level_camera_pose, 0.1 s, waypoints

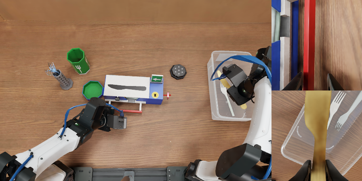R 367 673 231, 14 99 9, 84 -16 51, 18. L -100 821 201, 43 79 43, -6 51 -86, 30. Camera 861, -1 94 35, 100 1 0
R592668308514599509584484551018 L475705300543579543494551414030

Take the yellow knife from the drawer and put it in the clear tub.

R597673310513599506587486546011 L472698298545577546495553416030
